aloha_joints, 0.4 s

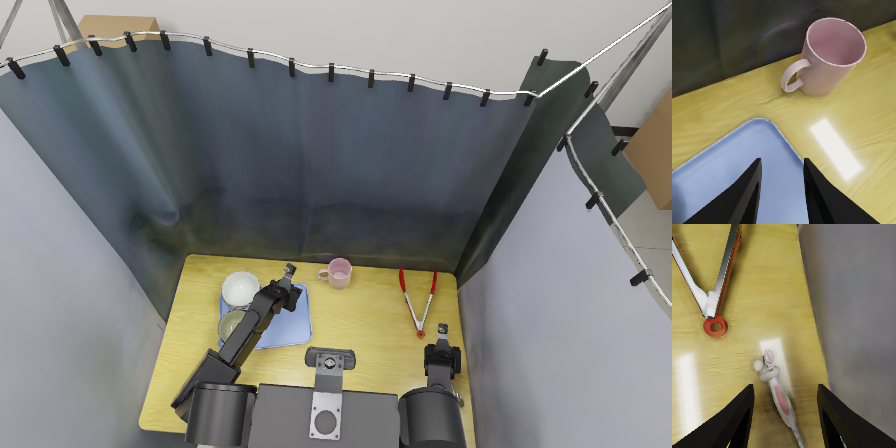R joints 19 13 -10 -122 2 -2 68, 290 -342 104, 57 -30 -76, -14 -95 28, 45. L joints 13 -24 -25 106 31 5 -61, 442 132 137, 61 -37 -70, -44 -89 9, 30. Camera -137 -8 1357, 57 2 -82, 7 -100 2
[0.225, -0.411, -0.433, 1.857, 0.550, 0.093, -1.072, 0.30, 0.327, 0.220, -0.167, -2.127, 0.030, -0.042, 1.183, 0.45]

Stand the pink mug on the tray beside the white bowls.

[0.481, -0.307, -0.626, 1.589, 0.585, -0.182, -1.038, 0.35, 0.327, 0.220, -0.167, -2.127, 0.030, -0.042, 1.183, 0.45]
